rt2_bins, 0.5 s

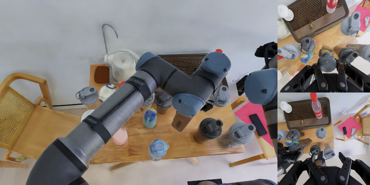R 344 -423 362, 0 1 -100, -14 -99 0, 88. L 352 -222 251, -1 1 -100, -46 -89 0, 56. Camera 63 13 997, 45 -3 -89, -7 -100 0

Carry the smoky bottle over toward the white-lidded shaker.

0 128 128 128 128 128 128 0 135 127 159 128 128 128 206
